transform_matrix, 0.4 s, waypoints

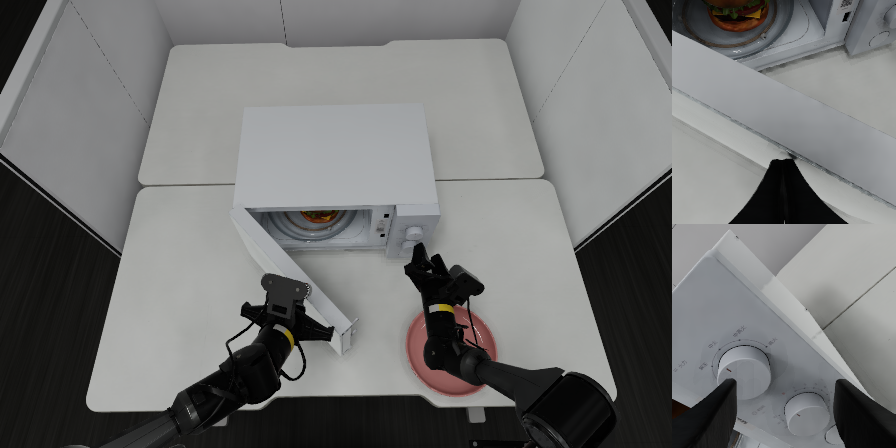R 404 -176 179, 98 0 -21, -15 -70 -70, 55. L 285 96 242, 64 -20 -74, -30 -95 -1, 0. Camera 58 17 995, 46 1 -89, -2 -100 -2
right matrix: 0.146 -0.153 0.977 0.404 -0.713 -0.701 -0.003 -0.176 0.686 -0.697 -0.211 0.179; gripper: 0.055
left matrix: 0.707 -0.301 0.640 0.285 -0.228 -0.954 -0.197 0.096 0.669 -0.007 -0.743 0.242; gripper: 0.000

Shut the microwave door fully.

right matrix: 0.120 -0.134 0.984 0.405 -0.704 -0.710 -0.011 -0.179 0.700 -0.691 -0.180 0.189; gripper: 0.056
left matrix: 0.657 -0.375 0.654 0.320 -0.264 -0.927 -0.266 0.033 0.706 0.002 -0.708 0.249
